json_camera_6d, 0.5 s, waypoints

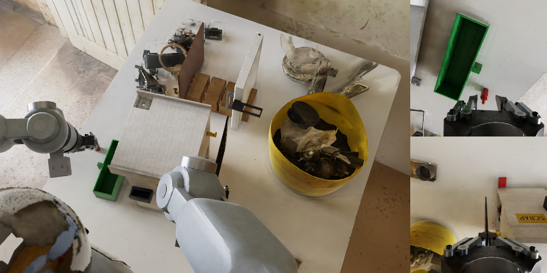R 9 117 964, 9 8 99, -97 -22 11, 4. L -314 31 1206, 6 14 99, -99 15 4, 34. Camera 1156, 0 -46 -89
{"right": {"position": [0.009, 0.117, 0.964], "rotation": [-0.225, 0.973, -0.060, -0.970, -0.217, 0.109], "gripper": 0.004}, "left": {"position": [-0.314, 0.031, 1.206], "rotation": [0.144, 0.978, -0.152, -0.987, 0.152, 0.043], "gripper": 0.034}}

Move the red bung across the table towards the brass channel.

{"right": {"position": [0.009, 0.116, 0.964], "rotation": [-0.229, 0.972, -0.061, -0.969, -0.222, 0.105], "gripper": 0.000}, "left": {"position": [-0.311, 0.028, 1.203], "rotation": [-0.020, 1.000, 0.000, -1.000, -0.020, 0.013], "gripper": 0.034}}
